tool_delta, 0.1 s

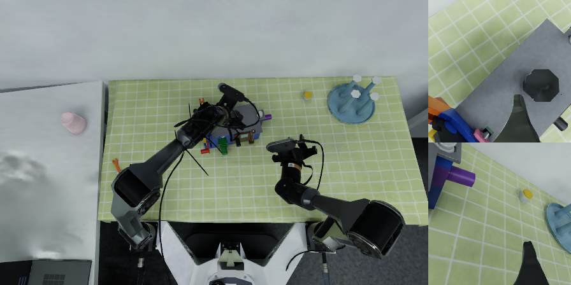R 228 861 306, 28 45 85, 83 -56 2, 35. L 13 815 381, 28 87 41, 83 0 -56, 46. Camera 999, -5 94 33, 100 6 0

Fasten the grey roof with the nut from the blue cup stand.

R480535504493491489503 L500500500500500500501
